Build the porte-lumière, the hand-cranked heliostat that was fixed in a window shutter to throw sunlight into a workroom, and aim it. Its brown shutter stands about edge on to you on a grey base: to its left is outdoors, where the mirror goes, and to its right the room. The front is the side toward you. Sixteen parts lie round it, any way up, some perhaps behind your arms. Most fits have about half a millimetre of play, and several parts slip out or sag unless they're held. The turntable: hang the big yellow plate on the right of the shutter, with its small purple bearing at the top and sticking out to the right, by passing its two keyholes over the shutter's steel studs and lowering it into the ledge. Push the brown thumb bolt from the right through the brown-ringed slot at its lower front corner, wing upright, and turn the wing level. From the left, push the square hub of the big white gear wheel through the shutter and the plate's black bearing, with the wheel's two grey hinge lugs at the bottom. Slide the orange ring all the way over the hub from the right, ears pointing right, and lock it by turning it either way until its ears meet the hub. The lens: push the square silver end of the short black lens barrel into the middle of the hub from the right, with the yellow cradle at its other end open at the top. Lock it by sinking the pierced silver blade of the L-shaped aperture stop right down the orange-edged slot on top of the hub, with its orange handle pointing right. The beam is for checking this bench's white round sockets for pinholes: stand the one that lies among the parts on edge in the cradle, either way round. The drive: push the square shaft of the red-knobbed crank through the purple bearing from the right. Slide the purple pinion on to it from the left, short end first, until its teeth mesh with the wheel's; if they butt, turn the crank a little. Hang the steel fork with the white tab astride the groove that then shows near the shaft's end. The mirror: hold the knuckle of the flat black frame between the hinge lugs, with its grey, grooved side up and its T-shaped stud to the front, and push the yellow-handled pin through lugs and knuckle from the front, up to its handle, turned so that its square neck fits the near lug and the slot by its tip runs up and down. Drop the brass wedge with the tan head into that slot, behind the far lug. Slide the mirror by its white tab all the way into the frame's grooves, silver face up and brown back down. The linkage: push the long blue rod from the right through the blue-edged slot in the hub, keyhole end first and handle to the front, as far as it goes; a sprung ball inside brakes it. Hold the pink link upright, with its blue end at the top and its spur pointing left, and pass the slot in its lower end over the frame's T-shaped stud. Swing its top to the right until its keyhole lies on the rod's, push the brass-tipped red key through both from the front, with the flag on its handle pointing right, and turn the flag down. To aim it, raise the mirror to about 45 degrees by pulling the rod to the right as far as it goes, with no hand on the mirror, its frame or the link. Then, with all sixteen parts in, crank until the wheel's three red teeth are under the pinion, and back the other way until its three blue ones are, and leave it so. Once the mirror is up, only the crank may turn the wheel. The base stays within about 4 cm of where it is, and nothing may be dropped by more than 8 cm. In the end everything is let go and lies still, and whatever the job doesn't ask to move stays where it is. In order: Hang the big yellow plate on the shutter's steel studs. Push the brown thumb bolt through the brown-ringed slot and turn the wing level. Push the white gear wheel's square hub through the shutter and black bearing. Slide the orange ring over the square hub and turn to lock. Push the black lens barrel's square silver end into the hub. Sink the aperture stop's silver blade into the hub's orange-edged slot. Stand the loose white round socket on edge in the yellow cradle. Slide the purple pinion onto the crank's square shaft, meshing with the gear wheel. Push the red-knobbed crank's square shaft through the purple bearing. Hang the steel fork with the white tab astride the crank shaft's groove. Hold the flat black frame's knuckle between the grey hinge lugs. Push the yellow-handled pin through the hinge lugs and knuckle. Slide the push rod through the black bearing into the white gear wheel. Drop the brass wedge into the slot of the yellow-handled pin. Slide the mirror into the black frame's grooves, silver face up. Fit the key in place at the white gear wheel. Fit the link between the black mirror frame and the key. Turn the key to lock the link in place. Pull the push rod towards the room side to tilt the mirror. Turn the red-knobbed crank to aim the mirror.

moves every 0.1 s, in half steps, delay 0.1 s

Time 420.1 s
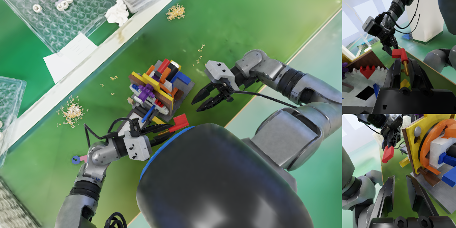C579 R517661289422528444457540581020e579625284 L504655275593514534527537411012e457630221

R496494493456494479500
R496490493457492478500
R494490492457492478500
R494488492457492478500
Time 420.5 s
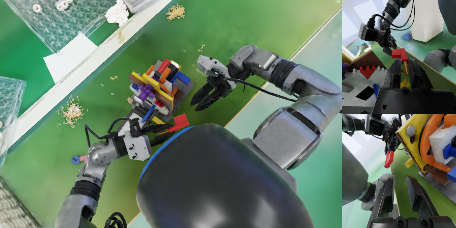C579 R516659288427522435460563566020e575625289 L504655275593514534527537411012e457630221

R493486490457494475500
R494486492462494476500e479486533
R494486492466494478500e479484530
R494490492472494483500
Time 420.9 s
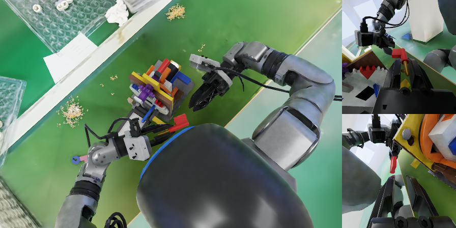C579 R514657287432516428468581548020e572624293 L504655275593514534527537411012e457630221

R494490489473494482500
R494488492474494480500
R494490494477494483500
R497494497487496490500
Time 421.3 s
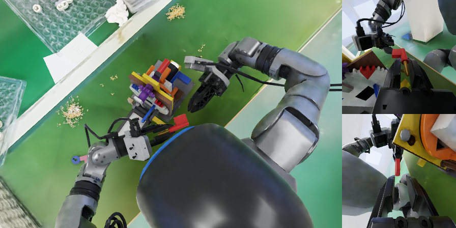C579 R513655285436511424476591534020e569623296 L504655275593514534527537411012e457630221

R499498501494498494500
hold
R497498503
R496496501
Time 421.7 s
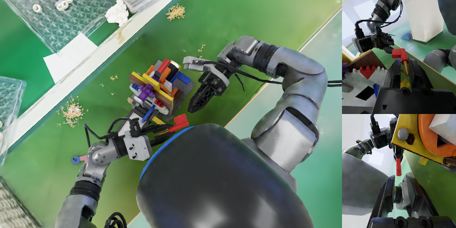C579 R513655285437510423479593530020e568623297 L504655275593514534527537411012e457630221

R496496501
hold
hold
hold
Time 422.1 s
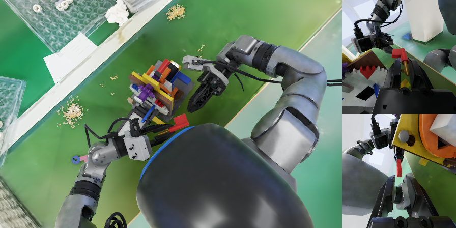C579 R513654285437510423479593529020e567623298 L504655275593514534527537411012e457630221

hold
R496502493500500503500
R491502483
R487502476500500506500
R484500476500500506500
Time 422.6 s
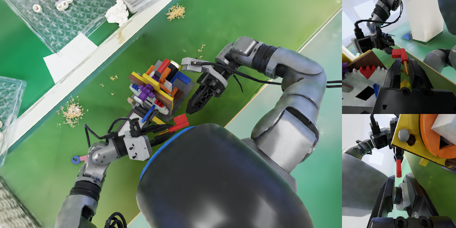C579 R512655283437510423478593529020e567623297 L504655275593514534527537411012e457630221

R487498485500502506500
R489498489
R487498490
R487496490
